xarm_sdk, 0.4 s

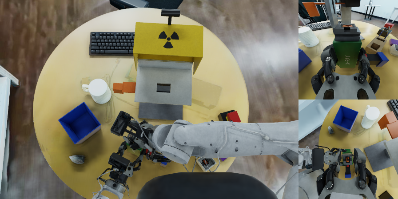R 343 111 227, 25 65 -72, 90 -43 -7, 37. L 312 94 107, 89 -44 -10, -44 -90 1, 66. Camera 182 41 1030, 33 -1 -94, -2 -100 0
right.set_servo_cartesian([342.6, 110.7, 226.9, -174.6, -43.8, 60.8])
right.set_gripper_position(263)
left.set_servo_cartesian([312.1, 93.8, 107.0, 176.9, -84.4, -22.9])
left.set_gripper_position(464)

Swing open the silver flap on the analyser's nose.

right.set_servo_cartesian([347.9, 128.3, 217.4, -174.0, -43.8, 60.3])
right.set_gripper_position(437)
left.set_servo_cartesian([310.9, 89.6, 110.9, 175.5, -85.2, -22.3])
left.set_gripper_position(209)
